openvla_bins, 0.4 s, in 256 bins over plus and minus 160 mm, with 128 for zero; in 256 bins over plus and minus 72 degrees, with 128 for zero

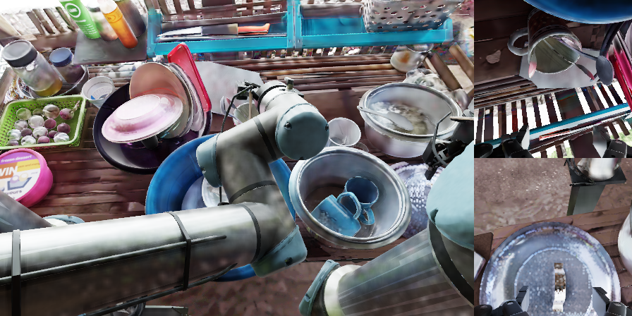R 493 50 678, -6 79 61, -98 -16 11, 74. L 58 -169 676, -12 -44 89, -98 -9 -17, 76. Camera 768, -3 -46 -89

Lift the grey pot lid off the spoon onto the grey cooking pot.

127 135 134 128 128 128 117 128 128 128 128 128 128 219
